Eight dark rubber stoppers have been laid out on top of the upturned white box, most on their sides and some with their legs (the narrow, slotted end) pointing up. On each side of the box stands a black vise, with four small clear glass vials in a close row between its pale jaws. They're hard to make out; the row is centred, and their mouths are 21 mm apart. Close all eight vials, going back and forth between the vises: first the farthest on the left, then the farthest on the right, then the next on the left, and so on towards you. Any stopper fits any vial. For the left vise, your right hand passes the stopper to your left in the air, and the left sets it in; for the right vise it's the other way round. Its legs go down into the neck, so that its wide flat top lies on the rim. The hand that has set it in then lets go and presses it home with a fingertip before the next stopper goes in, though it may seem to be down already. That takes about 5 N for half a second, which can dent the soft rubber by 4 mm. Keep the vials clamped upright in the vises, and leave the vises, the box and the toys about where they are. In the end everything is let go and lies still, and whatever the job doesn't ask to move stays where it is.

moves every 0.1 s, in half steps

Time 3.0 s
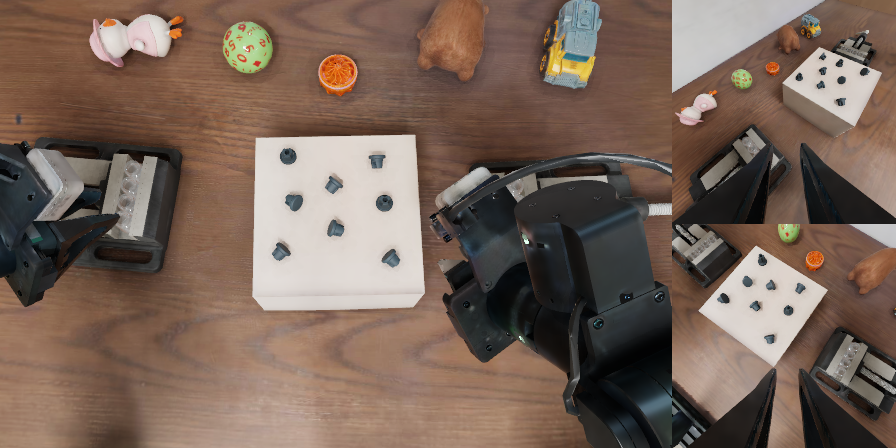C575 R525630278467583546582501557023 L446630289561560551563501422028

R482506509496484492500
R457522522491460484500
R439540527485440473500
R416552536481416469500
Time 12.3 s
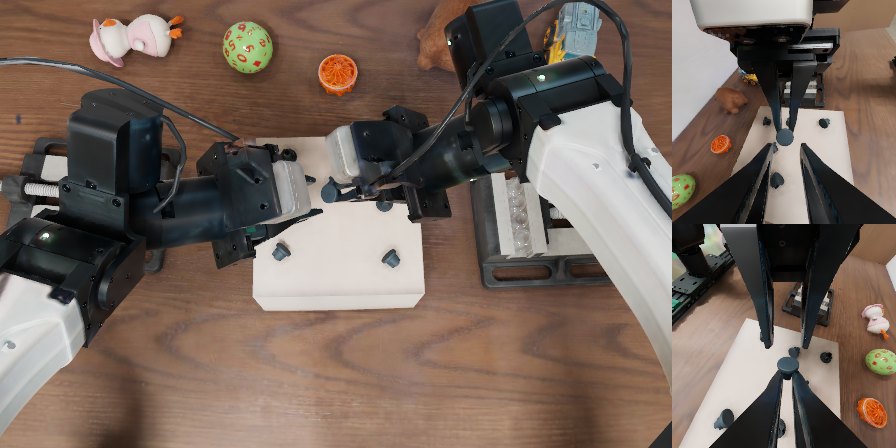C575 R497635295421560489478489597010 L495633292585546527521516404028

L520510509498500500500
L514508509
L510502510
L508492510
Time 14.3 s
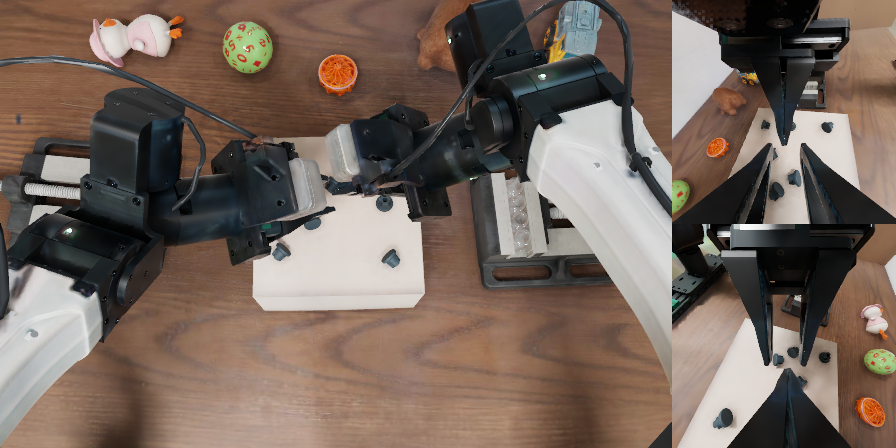C575 R497635295421560489478489597000 L497634293585546526521516404028

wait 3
R504502494496504494500 L496496500
R508504490493510488500 L492494498
R523508477481528471500 L472490493498496500500
R536510462470542455500 L454486488498494502500
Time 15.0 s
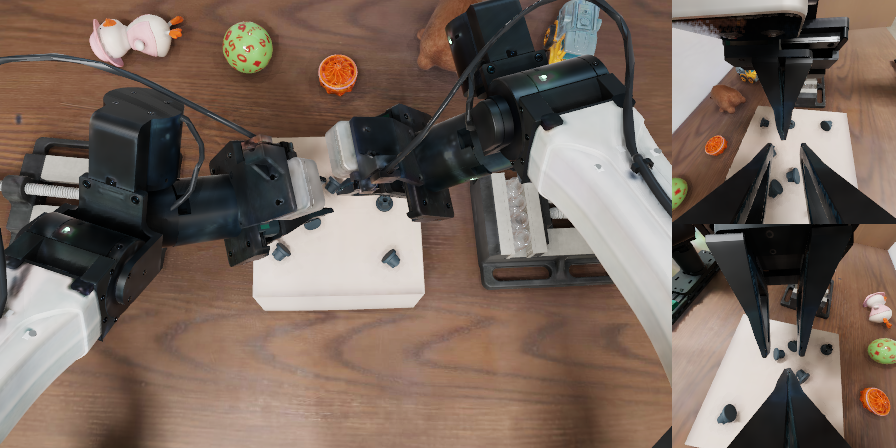C575 R499636295425565492485495599000 L496635293584548526523513404028

R553510444465568440500 L421476486498484504500
R561514431463586430500 L401472484500480506500
R569522429467604432521 L377478483496470506500
R575528437475614437521 L363488482492466508500
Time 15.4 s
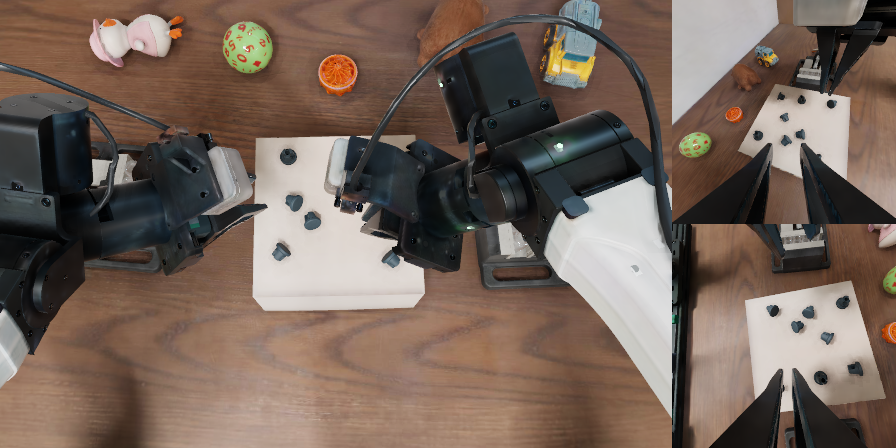C575 R506637286448585505524509597015 L478631292577553537538508408028

R570536451484604449512 L357496480488462507500
R562538467496592460500 L357496480488464507500
R547536480499566474500 L375490484494470506500
R535532486501544482500 L394482491500476504500
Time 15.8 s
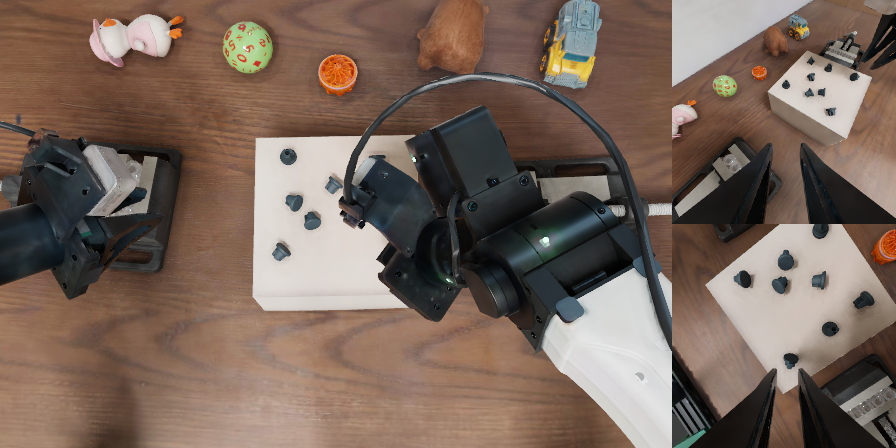C575 R513642282469593518561505579022 L453632289564561547560498420028

R523520489501526488500 L430480495506486502500
R517512487500514492500 L456482494506494500500
R511506486502506494500 L482486493
R509506486 L494490496
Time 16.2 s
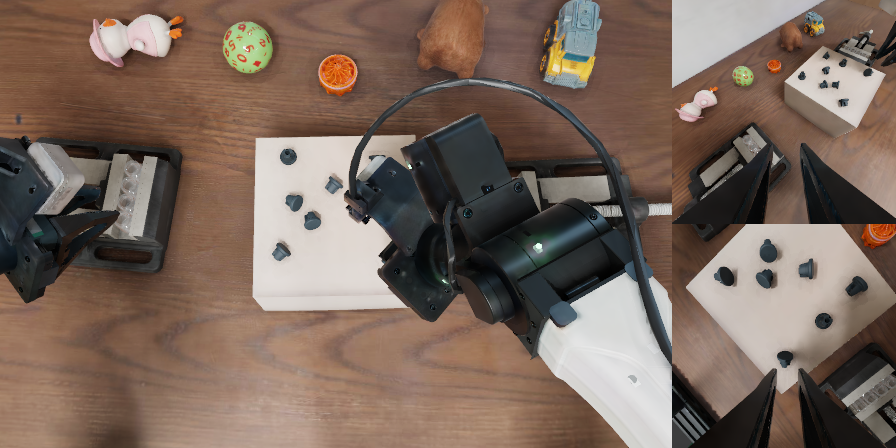C575 R514644282472594520567504574022 L446630289560562551565500424028

R509506484 L500494494
R509506484 L502494494
R507502488 L502494494
R504498494 L502494494
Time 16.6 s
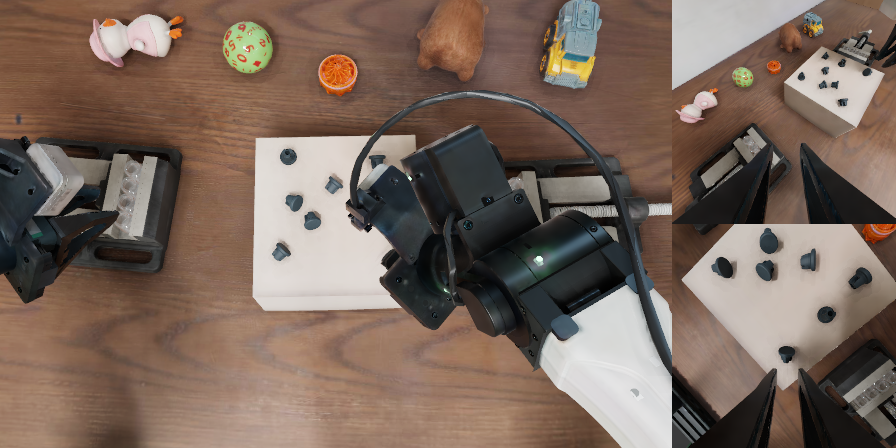C575 R515644281474594521567502574022 L446630289561561551564500423028

R502500496 L500496496
L500496498
L502496498
hold
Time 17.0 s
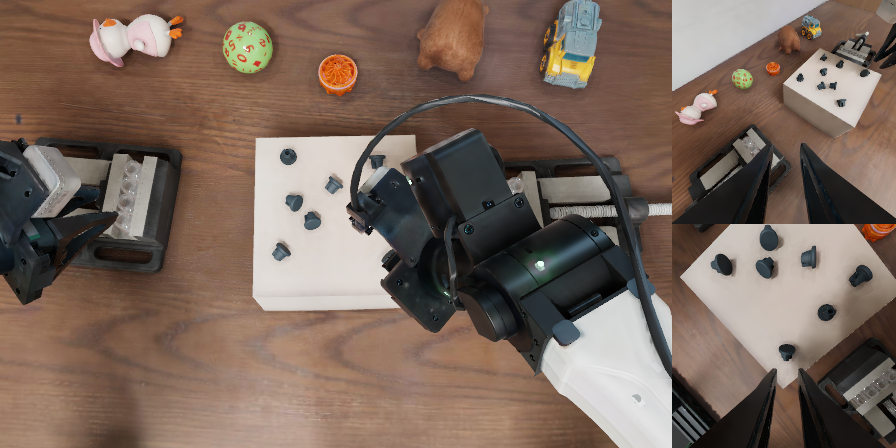C575 R515644280474594521567502574022 L446630289562560551563500423028

hold
hold
R498502500
R498506500
R496516502
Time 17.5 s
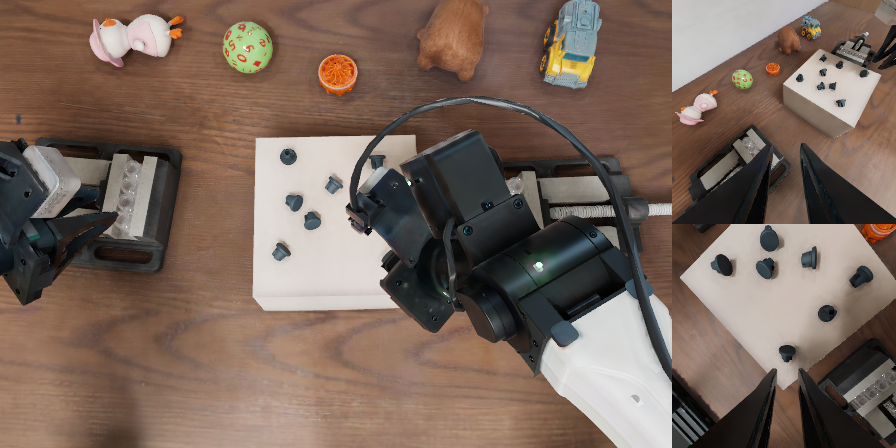C575 R515645280474594522567501574022 L446629289562560551563500423028

R496524502
R496532502
R496538502
R498534502
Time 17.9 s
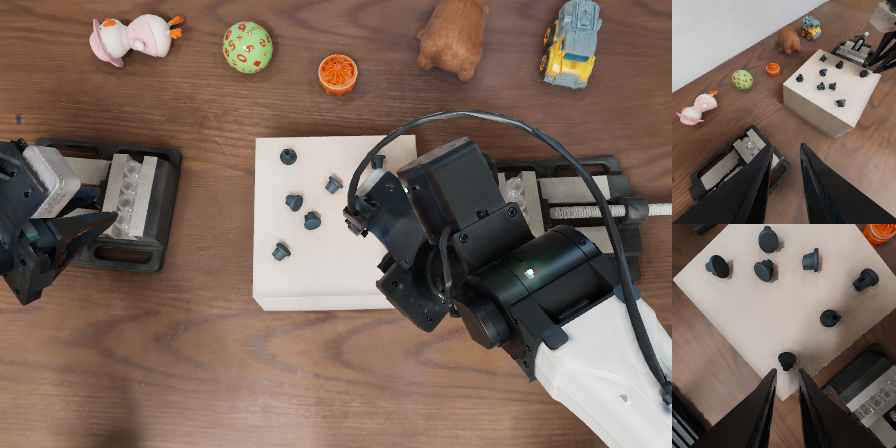C575 R514647281472593524567501574022 L446629289562560551563501423028

R500532500494500496500
R500526498492500496500
R500522498494500496500
R500520500494500498500
